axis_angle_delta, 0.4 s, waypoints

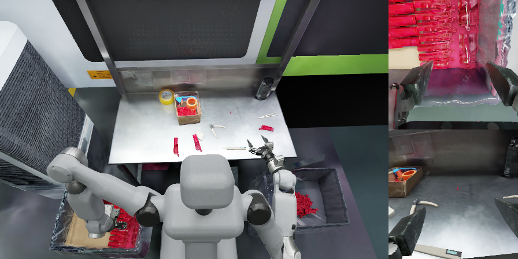R 417 -325 172, 92 28 -27, 29 -96 0, 88. L -15 462 -66, 8 -1 -100, -9 -100 0, 67. Camera -154 38 1262, 50 -1 -86, -1 -100 0

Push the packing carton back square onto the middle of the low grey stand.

done
